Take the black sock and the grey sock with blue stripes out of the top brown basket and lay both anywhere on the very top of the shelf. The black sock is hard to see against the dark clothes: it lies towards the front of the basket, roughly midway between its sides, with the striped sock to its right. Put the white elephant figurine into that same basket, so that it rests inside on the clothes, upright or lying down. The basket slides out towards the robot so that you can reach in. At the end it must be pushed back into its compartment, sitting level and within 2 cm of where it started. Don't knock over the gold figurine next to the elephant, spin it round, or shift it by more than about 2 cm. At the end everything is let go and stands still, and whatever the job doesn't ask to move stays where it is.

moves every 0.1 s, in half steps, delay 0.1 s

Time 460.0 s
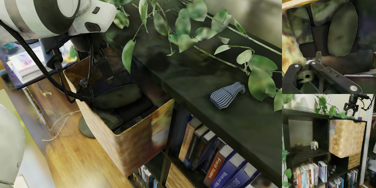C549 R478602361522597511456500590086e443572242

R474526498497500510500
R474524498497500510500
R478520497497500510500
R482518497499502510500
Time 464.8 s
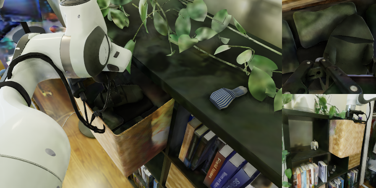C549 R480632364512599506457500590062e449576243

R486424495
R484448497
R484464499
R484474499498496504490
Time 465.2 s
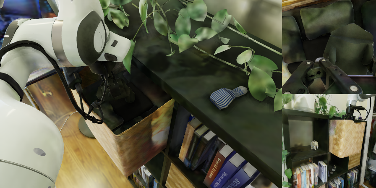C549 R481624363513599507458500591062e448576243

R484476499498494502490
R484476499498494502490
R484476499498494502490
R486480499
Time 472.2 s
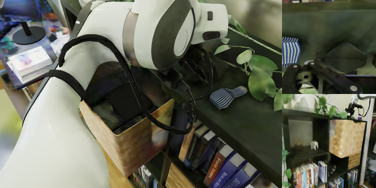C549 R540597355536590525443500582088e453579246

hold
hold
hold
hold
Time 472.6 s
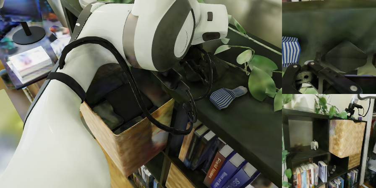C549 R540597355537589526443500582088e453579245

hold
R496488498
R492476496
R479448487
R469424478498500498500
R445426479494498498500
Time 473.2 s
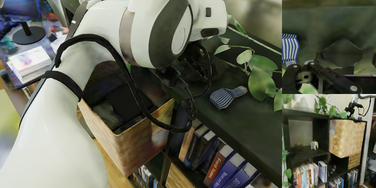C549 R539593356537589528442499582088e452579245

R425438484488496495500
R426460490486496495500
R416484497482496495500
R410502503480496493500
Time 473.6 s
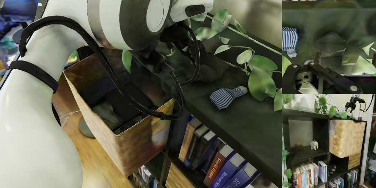C549 R530583356540587529440501580088e449576243

R402512504480496493500
R424514500482498495500
R426516498482500493500
R424516500482498493500
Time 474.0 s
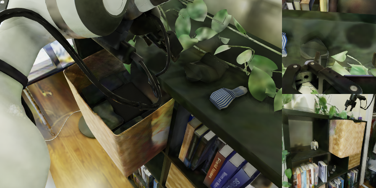C549 R517582359543586526437507577088e444573241

R414516501481498491500
R432516498482500493500
R434518504483500491500
R433520510483498491500
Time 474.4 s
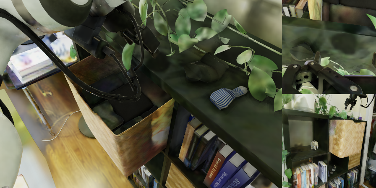C549 R505582361546586524435513575088e441571240

R423520517481498489500
R443518509483500491500
R445518517483500491500
R446520525481500491500
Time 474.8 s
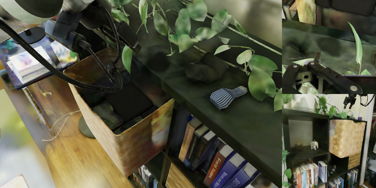C549 R494582366549584523433519572088e438569242

R438522536481498489500
R450520529482500493500
R446518535483500491500
R444518539483500491500
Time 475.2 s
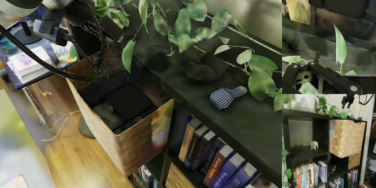C549 R486583372553582520433526569088e434566246

R435518546483498491500
R450516535484500493500
R450516539482500493500
R448516541482500493500
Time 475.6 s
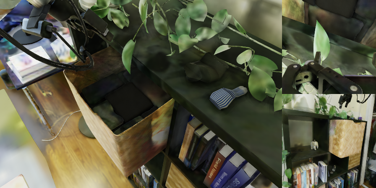C549 R476585379557580519432533565088e430563252

R441516551482498493500
R452512539484500495500
R451508543484500495500
R447508547484500495500
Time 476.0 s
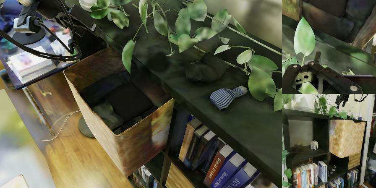C549 R467587386560578517432540561088e425561258

R441508555484498493500
R453504545486498493500
R453500547486498491500
R451500551484496491500
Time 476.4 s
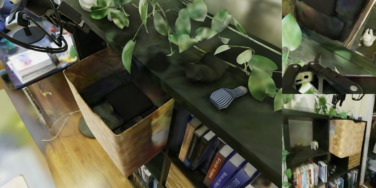C549 R458588393563577514432544559088e417559266

R442500559485494489500
R457496546487496489500
R455500549485496487500
R453508553485496487500
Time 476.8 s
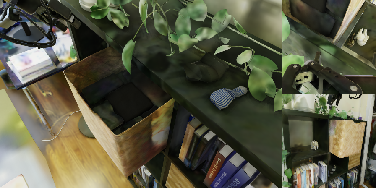C549 R450590400565575513432550555088e405559273

R450516559485494487500
R452526563485494485500
R458536564483494483500
R462546564483494483500
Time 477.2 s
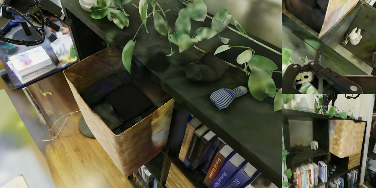C549 R440594409568572512433555549088e393561281

R477534549487496487500
R477538549487496489500
R475544551487494489500
R471552558486492491500
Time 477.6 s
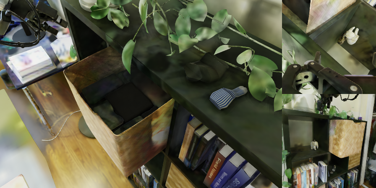C549 R435602416573568510436563544088e382565289

R477540545488494493500
R485550543488496491500
R494562542488496491500
R495574544486494491500
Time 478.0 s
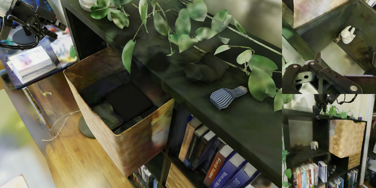C549 R431609422576564510438567540088e377569295

R504586542486494493500
R510594539486494493500
R514598533486494493500
R515576523490496495500
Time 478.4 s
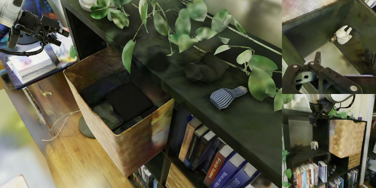C549 R430621427579561510440572535088e373574301

R517576521490496497500
R517580521490496497500
R519590525490496495500
R517574519492498498500
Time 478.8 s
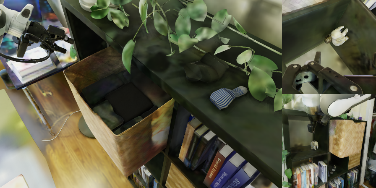C549 R431632431580559510441575530088e371578305

R500500500500500500500
R500500500
R502488496
R502492494
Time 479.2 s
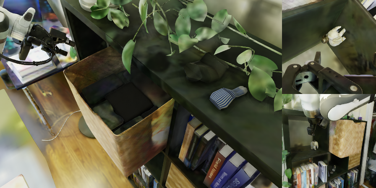C549 R431635432580559511441575529088e371579306

R504494494
R504496494
R504496492
R510506493
R516518493
R532544498496502498500
R546566503
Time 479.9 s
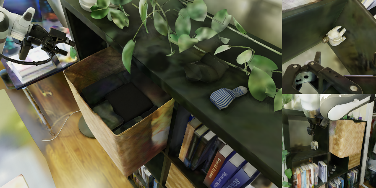C549 R431635432580559511441575530088e372579306

R546566507496502498500
R551574517
R553576525498502496500
R550576529
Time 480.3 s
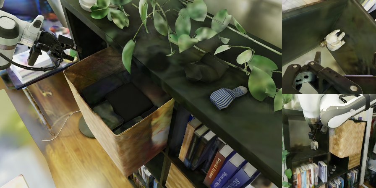C549 R437643432580559510441576529088e372581309

R554578537
R558578543
R555572547
R561568554
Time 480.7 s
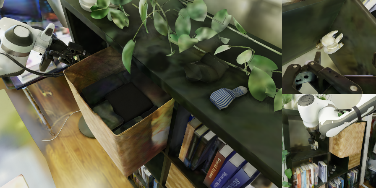C549 R444654436581557510442577528088e374586314

R565564558
R565558558
R563552556
R555544549
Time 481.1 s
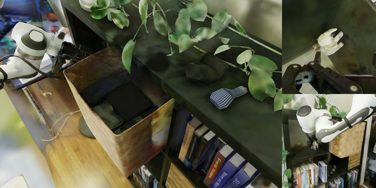C549 R453661441582557509443577530088e378593321

R545536545
R538532538
R530530534494500502500
R524528527494500502500
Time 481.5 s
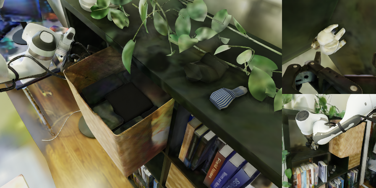C549 R459664446582556509444577531088e382599326

R523528523494500502500
R521528517494500502500
R519528515492500504500
R519528515492500504500
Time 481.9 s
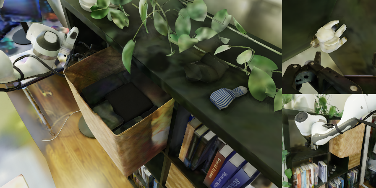C549 R462665449582556510444577532088e384602328

R517528513492500504500
R514526509492500504500
R510526505492500504500
R506524502492500504500
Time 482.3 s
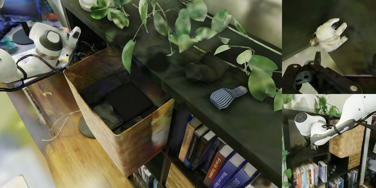C549 R464665451582556510444576531088e385604329

R504524500492500504500
R504524500492502504500
R504524500492502504500
R506520498494502502500
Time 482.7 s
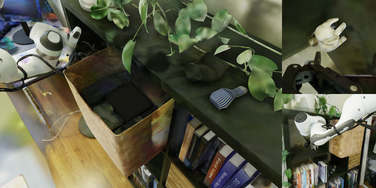C549 R464667451581558509443576530088e386605330

R504514500
R502506500
hold
R498496498
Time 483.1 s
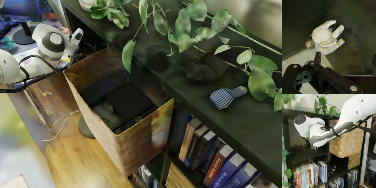C549 R465669451581558508443577529088e386607331

R498496498
R500498496
hold
hold
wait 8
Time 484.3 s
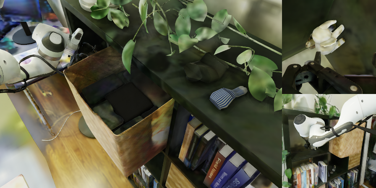C549 R465669451581558508443577529088e386607331

hold
hold
hold
R496500502
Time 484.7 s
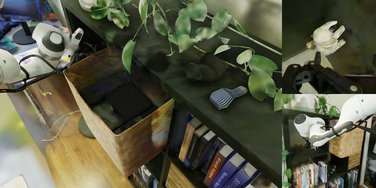C549 R465668451581558508443577529088e387606331

R496500502
hold
hold
hold
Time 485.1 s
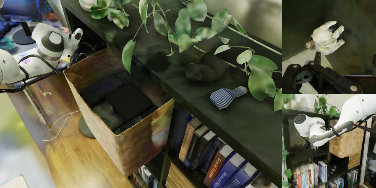C549 R464669451581558508443577529088e386606331

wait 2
R510500505496496498500
R516502507492492498500
R533504512480482495500
R549506517470474494500
R561512522464470494495
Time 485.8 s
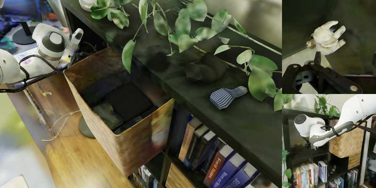C549 R466668450582557508442579523088e387606331

R567514526460466494495
R568514532460466494493
R568514538460464492500
R566516540464466492500
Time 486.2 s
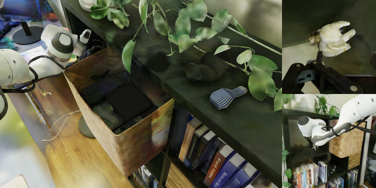C549 R475669451581558509442582499082e392607332

R562520540468470492500
R548518535476478493500
R540520532484484493500
R534520530492490496500
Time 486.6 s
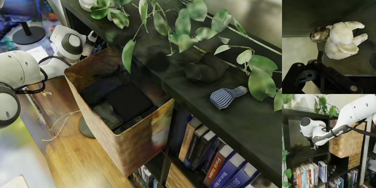C549 R483671453581558510445581480081e398610333

R530520530494492496500
R528520528496494496500
R529520526496494496500
R527520524498494498500
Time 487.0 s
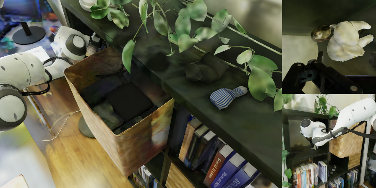C549 R486672454581557511446581476081e401613334

R527520522
R523520521
R519516519
R513516519
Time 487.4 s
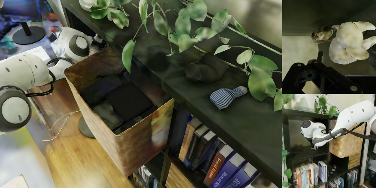C549 R489673455581557511447581476081e403615335

R509514519
R507514518
R507514518
R505512516
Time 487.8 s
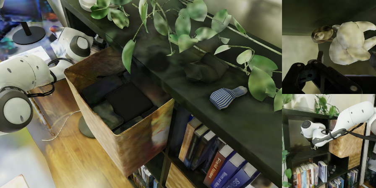C549 R490674455581557511447581475081e404616335

R503504516
R499496514
R495492510
R494492504
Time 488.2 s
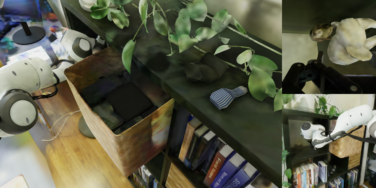C549 R491676457582556512448581474081e405620335

R494496498
R496500494
R498502494
R498502492
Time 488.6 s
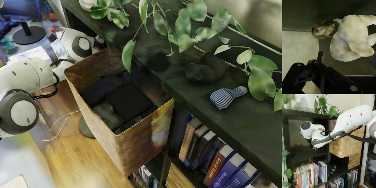C549 R491675458582556513448582475081e406620336

R498502494
R498500494
R498500494
R500500494
R500500494
R498500494
R498500494
R498498496
R498498496
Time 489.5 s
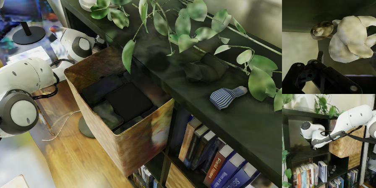C549 R491675458582556513448581475081e406620336

R498496498
R498496498
R498496498
hold
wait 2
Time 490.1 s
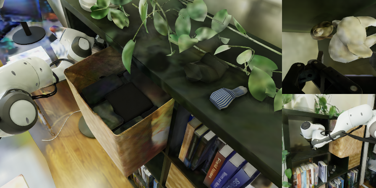C549 R490675457581557513447581475081e405619335

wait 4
R504502502
R508504502
R516512501
R526518502
R534522504
R538526506
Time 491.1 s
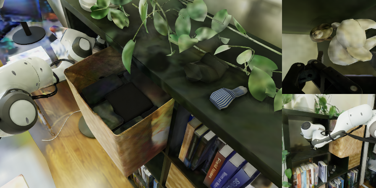C549 R492676456581557511447581475081e406619335

R533526512
R527524518
R519518521502496498460
R513512525502496498460
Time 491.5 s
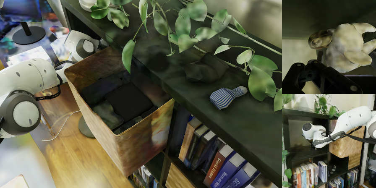C549 R496678454582557510447581475078e408621335

R511510523502496498460
R507516518502496500460
R507522516502496500460
R507522516502496500460
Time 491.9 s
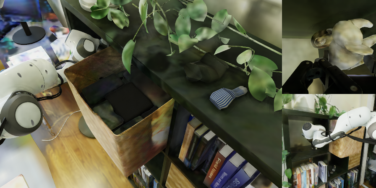C549 R496677455582557511447581475064e408621336

R505522514502496500460
R503522512
R501522512
R499522512
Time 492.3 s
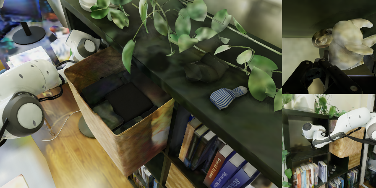C549 R497677456582556511448581474064e409622336

R499522512
R497518510
R494514508
R482508507
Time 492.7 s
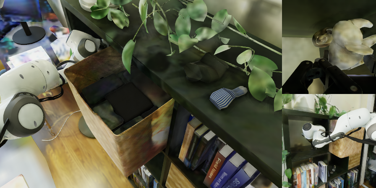C549 R497677456582556511448581474064e409623336

R472502504
R454498501
R438496500
R434494498
R434494494
